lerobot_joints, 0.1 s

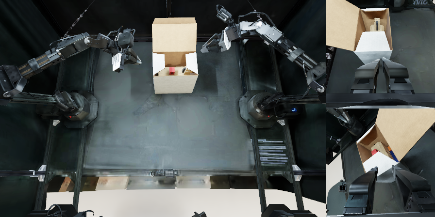R joints -57 -21 30 56 57 -41, 193 -148 271, -2 83 -56, 80 -32 -50, 28. L joints 35 -26 27 -32 50 46, 128 131 276, 1 -74 -68, -100 0 -1, 0. Camera -315 26 1022, 30 0 -95, 0 -100 0
{"right_j1.pos": -56.7, "right_j2.pos": -20.7, "right_j3.pos": 29.8, "right_j4.pos": 55.9, "right_j5.pos": 57.4, "right_j6.pos": -41.4, "right_grip.pos": 44, "left_j1.pos": 34.8, "left_j2.pos": -25.6, "left_j3.pos": 27.4, "left_j4.pos": -32.2, "left_j5.pos": 50.3, "left_j6.pos": 46.1, "left_grip.pos": 0}

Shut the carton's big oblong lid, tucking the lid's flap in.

{"right_j1.pos": -60.3, "right_j2.pos": -17.5, "right_j3.pos": 28.8, "right_j4.pos": 61.0, "right_j5.pos": 60.4, "right_j6.pos": -30.1, "right_grip.pos": 44, "left_j1.pos": 35.5, "left_j2.pos": -27.7, "left_j3.pos": 28.2, "left_j4.pos": -32.0, "left_j5.pos": 51.4, "left_j6.pos": 46.1, "left_grip.pos": 0}
